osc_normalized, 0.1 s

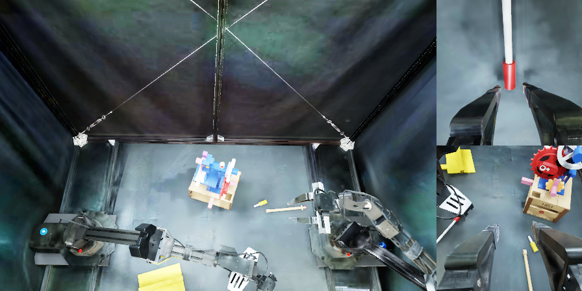R 48 -243 269, 3 86 -51, 99 4 11, 39. L -107 -86 25, 3 5 -100, -87 50 0, 26. Camera -214 21 1231, 45 -3 -89, 0 -100 3

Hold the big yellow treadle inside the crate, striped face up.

[0.000, 0.000, 0.000, 0.000, 0.000, 0.000, -0.36, 0.000, -0.003, 0.007, 0.000, 0.000, 0.000, 0.12]
